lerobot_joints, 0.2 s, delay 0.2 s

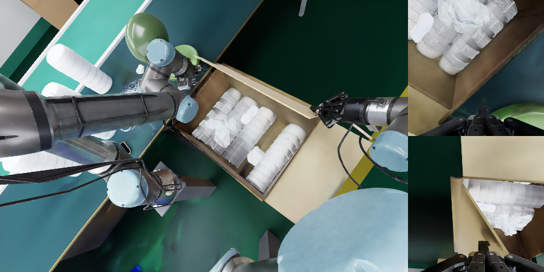R joints 81 -55 104 -125 -44 -111, 596 -32 17, -6 73 -68, -99 -10 -3, 0. L joints 89 -78 134 -163 -76 -39, 479 463 40, 28 25 -93, -65 76 1, 1. Camera 263 -49 698, 3 40 -92, 60 -74 -31
{"right_j1.pos": 81.3, "right_j2.pos": -55.4, "right_j3.pos": 104.3, "right_j4.pos": -125.1, "right_j5.pos": -44.1, "right_j6.pos": -111.1, "right_grip.pos": 0, "left_j1.pos": 89.4, "left_j2.pos": -78.2, "left_j3.pos": 134.2, "left_j4.pos": -162.7, "left_j5.pos": -75.5, "left_j6.pos": -39.2, "left_grip.pos": 1}

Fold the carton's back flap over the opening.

{"right_j1.pos": 81.3, "right_j2.pos": -55.4, "right_j3.pos": 104.3, "right_j4.pos": -125.1, "right_j5.pos": -44.1, "right_j6.pos": -111.1, "right_grip.pos": 0, "left_j1.pos": 90.2, "left_j2.pos": -75.0, "left_j3.pos": 132.5, "left_j4.pos": -164.4, "left_j5.pos": -75.8, "left_j6.pos": -38.6, "left_grip.pos": 0}
